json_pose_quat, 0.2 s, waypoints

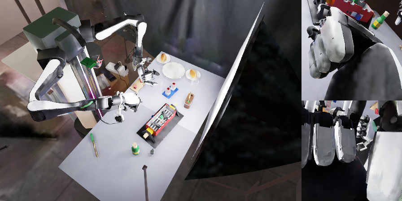R 370 -77 151, -36 21 -91, -53 -85 2, 20, tips 33 93 71, 35 46 76, 22 74 4, 40 70 -7, 51 71 -24. L 382 265 93, 75 24 -62, 31 -95 1, 72, tips 31 -116 86, 33 -18 89, 20 -70 21, 33 -71 6, 48 -69 -7. Camera 799 -554 1161, -28 49 -83, 87 50 0
{"right": {"position": [0.370, -0.077, 0.151], "rotation": [0.051, -0.938, 0.273, 0.207], "gripper": 0.020, "thumb": [0.033, 0.093, 0.071], "index": [0.035, 0.046, 0.076], "middle": [0.022, 0.074, 0.004], "ring": [0.040, 0.070, -0.007], "little": [0.051, 0.071, -0.024]}, "left": {"position": [0.382, 0.265, 0.093], "rotation": [0.063, -0.889, -0.144, -0.431], "gripper": 0.072, "thumb": [0.031, -0.116, 0.086], "index": [0.033, -0.018, 0.089], "middle": [0.020, -0.070, 0.021], "ring": [0.033, -0.071, 0.006], "little": [0.048, -0.069, -0.007]}}

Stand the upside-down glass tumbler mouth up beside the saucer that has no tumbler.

{"right": {"gripper": 0.026, "thumb": [0.033, 0.092, 0.071]}, "left": {"position": [0.384, 0.266, 0.084], "rotation": [0.063, -0.887, -0.139, -0.435], "gripper": 0.078, "index": [0.033, -0.019, 0.089]}}
